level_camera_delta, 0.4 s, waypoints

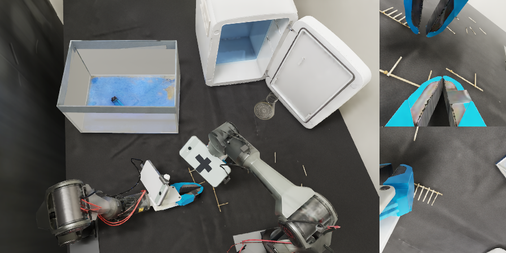R 97 930 219, -6 100 3, -69 -6 72, 13. L 45 948 126, 84 46 28, 50 -46 -74, 0. Camera 968, 1 93 36, 100 -1 0

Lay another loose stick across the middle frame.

R579501503503440492501 L500500500
